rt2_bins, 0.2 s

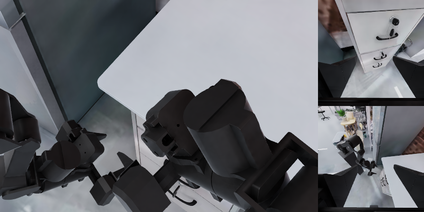R 152 -65 295, 34 72 -60, 90 -44 -2, 86. L 253 62 -152, 66 -53 -54, -62 -79 1, 86. Camera -64 -144 866, 41 13 -91, 30 -95 0

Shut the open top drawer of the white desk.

1 128 128 128 128 128 128 0 128 128 128 128 128 128 0
